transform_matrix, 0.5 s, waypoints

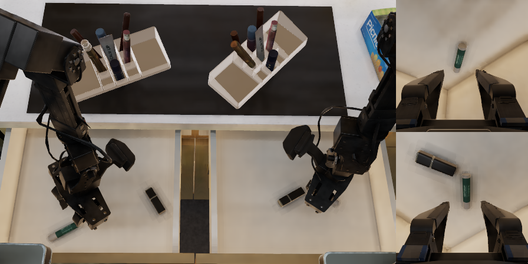R 245 -289 -83, 9 -6 -99, 83 -55 11, 45. L 178 237 -84, -22 26 -94, -75 -66 0, 44. Camera -13 -8 810, 39 -1 -92, 1 -100 2
right matrix: 0.558 0.825 0.088 0.245 0.830 -0.554 -0.060 -0.289 0.000 0.107 -0.994 -0.083; gripper: 0.045
left matrix: 0.619 -0.754 -0.221 0.178 -0.709 -0.657 0.257 0.237 -0.339 -0.003 -0.941 -0.084; gripper: 0.044

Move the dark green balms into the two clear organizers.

right matrix: 0.555 0.829 0.075 0.248 0.832 -0.552 -0.058 -0.292 -0.007 0.095 -0.995 -0.127; gripper: 0.032
left matrix: 0.610 -0.757 -0.235 0.166 -0.712 -0.653 0.257 0.249 -0.348 0.010 -0.937 -0.128; gripper: 0.035
